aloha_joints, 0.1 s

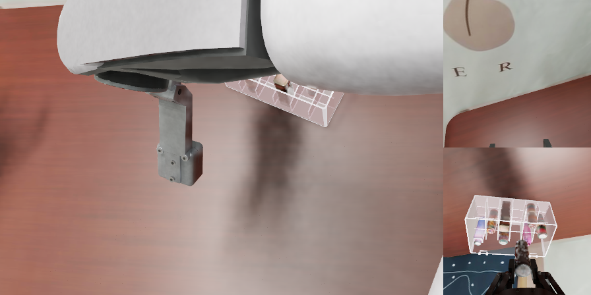R joints 111 19 -127 -103 -9 15 62, 469 -83 159, 47 -16 -87, 31 95 0, 22. L joints 7 20 -20 -118 2 54 -41, 471 325 166, 80 -20 -57, -27 -96 -4, 70. Camera 146 -203 707, 33 23 -92, 8 -97 -22
[0.128, 0.348, -0.351, -2.057, 0.038, 0.935, -0.719, 1.00, 1.933, 0.336, -2.213, -1.792, -0.160, 0.259, 1.087, 0.31]

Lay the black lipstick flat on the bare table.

[0.128, 0.348, -0.351, -2.057, 0.038, 0.935, -0.719, 1.00, 1.934, 0.328, -2.208, -1.806, -0.153, 0.286, 1.098, 0.24]
